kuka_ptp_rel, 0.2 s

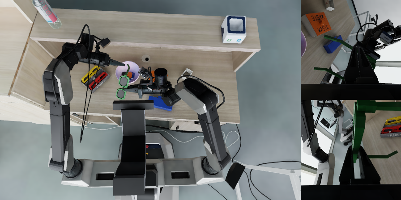R joints 38 124 -58 -59 48 16, 330 65 245, 4 100 -8, 78 -8 -62, 10. L joints -13 130 -125 52 -66 4, 441 88 282, -8 -94 -32, -39 -26 88, 0. Camera 30 -49 1002, 30 0 -95, -2 -100 -1

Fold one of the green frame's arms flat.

R: PTP_REL {A1 0.08, A2 -0.08, A3 -0.05, A4 0.13, A5 -0.07, A6 -0.01}
R: GRIP(0.0)
L: PTP_REL {A1 -0.01, A2 0.08, A3 -0.06, A4 0.12, A5 0.03, A6 0.14}
